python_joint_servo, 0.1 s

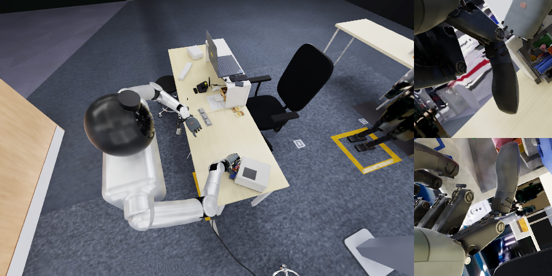R joints -53 -7 80 -64 77 37 6, 493 -125 78, 47 -62 -63, 64 73 -23, 62, tips 22 88 51, 7 169 134, -22 87 78, -43 102 82, -63 120 75. L joints -39 48 -72 -91 -62 15 -32, 327 215 106, 36 -22 -91, -3 97 -25, 38, tips 20 -58 60, 15 -142 139, -18 -101 59, -38 -117 63, -56 -130 67. Camera 177 -462 1081, 19 52 -83, 94 -34 0
right.servo_j([-0.924, -0.117, 1.389, -1.112, 1.340, 0.640, 0.105])
right.gripper.move(0.062)
right.move_thumb(0.022, 0.088, 0.051)
right.move_index(0.007, 0.169, 0.134)
right.move_middle(-0.022, 0.087, 0.078)
right.move_ring(-0.043, 0.102, 0.082)
right.move_little(-0.063, 0.120, 0.075)
left.servo_j([-0.689, 0.845, -1.253, -1.586, -1.091, 0.257, -0.557])
left.gripper.move(0.038)
left.move_thumb(0.020, -0.058, 0.060)
left.move_index(0.015, -0.142, 0.139)
left.move_middle(-0.018, -0.101, 0.059)
left.move_ring(-0.038, -0.117, 0.063)
left.move_little(-0.056, -0.130, 0.067)

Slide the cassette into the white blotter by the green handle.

right.servo_j([-0.914, -0.094, 1.388, -1.131, 1.338, 0.670, 0.121])
right.gripper.move(0.068)
right.move_thumb(0.022, 0.089, 0.051)
right.move_index(0.007, 0.168, 0.134)
left.gripper.move(0.044)
left.move_thumb(0.020, -0.059, 0.061)
left.move_index(0.015, -0.141, 0.138)
